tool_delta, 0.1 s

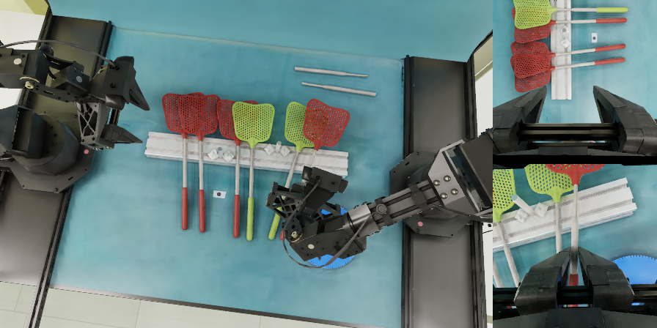R 139 823 190, 13 72 68, 94 12 -31, 8. L -193 656 277, 55 83 -6, -11 0 -99, 61. Camera 897, 1 96 29, 100 -1 0

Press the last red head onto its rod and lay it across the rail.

R491506520499503500492 L500500500500500500501
